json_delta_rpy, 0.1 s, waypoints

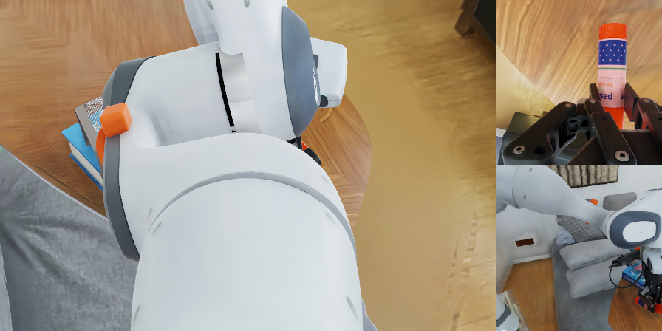R 448 -486 64, -7 -22 -97, 98 -19 -3, 28. Camera 119 -84 760, 42 -43 -80, -71 -70 0

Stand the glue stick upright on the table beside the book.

{"arm": {"position": {"x": -17.3, "y": 19.5, "z": 20.7}, "rotation": {"roll": -14.1, "pitch": 1.2, "yaw": -0.1}, "grip": 0.00}}
